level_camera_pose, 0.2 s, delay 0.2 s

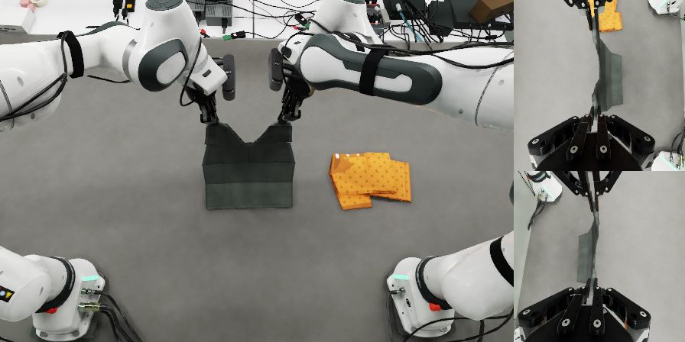R 95 747 474, -27 94 -20, -1 21 98, 11. L -99 751 467, 17 98 -12, 4 -13 -99, 11. Camera 1023, 3 92 39, 100 -3 0
R524687368473594480499521598011 L475688367517598488504487401011

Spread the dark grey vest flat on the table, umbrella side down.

R522699381473595482499518598000 L476699381517598490501490401000
